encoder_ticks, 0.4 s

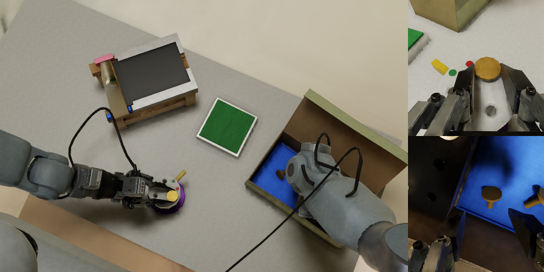R joints 12 45 -100 81 -67 23 -28, 448 -333 82, 21 -10 -97, -25 96 -15, 49. L joints 28 -44 78 -93 -36 -14 -9, 257 -37 120, 29 -80 -52, -94 -34 1, 27. Camera 140 -180 1380, 22 10 -97, 41 -91 0
2181,2566,906,2975,1280,2310,1729,49,2367,1542,2935,989,1640,1894,1949,27

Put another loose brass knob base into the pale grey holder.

2165,2555,911,3000,1285,2261,1691,52,2367,1542,2935,989,1640,1894,1949,0
